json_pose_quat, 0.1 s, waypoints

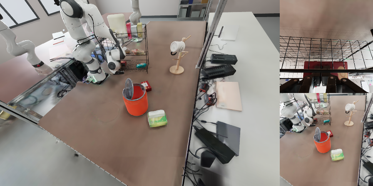R 156 243 57, -34 76 -55, -92 -40 1, 0. Camera 851 -610 748, -33 56 -76, 91 39 -11
{"arm": {"position": [0.156, 0.243, 0.057], "rotation": [0.257, -0.736, 0.484, 0.398], "gripper": 0.000}}

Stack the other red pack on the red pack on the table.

{"arm": {"position": [0.153, 0.249, 0.084], "rotation": [0.290, -0.711, 0.462, 0.443]}}
